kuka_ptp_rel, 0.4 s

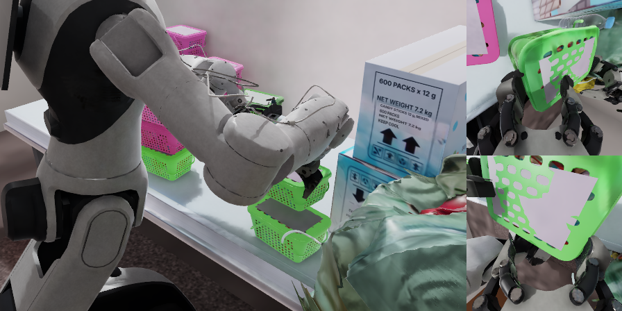R joints -49 -21 40 -105 2 -1 62, 356 -232 217, 8 51 -86, 45 -79 -42, 103. L joints 46 -68 -23 -98 -18 44 -18, 378 -93 211, 29 -64 -72, 6 -73 68, 56. Camera -234 -1027 833, 42 77 -49, 88 -48 -1

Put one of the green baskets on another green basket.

R: PTP_REL {A1 -2.12, A2 3.26, A3 -0.32, A4 3.75, A5 0.07, A6 -9.12, A7 -1.21}
R: GRIP(101.6)
L: PTP_REL {A1 3.19, A2 -6.48, A3 1.29, A4 2.92, A5 1.33, A6 2.36, A7 5.89}
L: GRIP(52.9)
